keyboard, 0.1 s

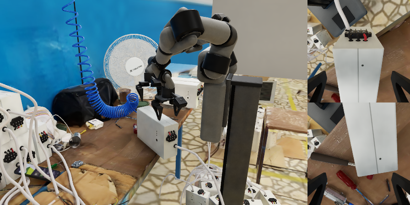R -17 418 1203, 3 98 -17, -93 -3 -36, 90. L 62 431 1009, 0 100 0, -85 0 -52, 88. Camera 633, 0 34 94, 100 0 0

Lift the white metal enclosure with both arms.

R> d1 f8 s13 q2 l1 x1 L> z2
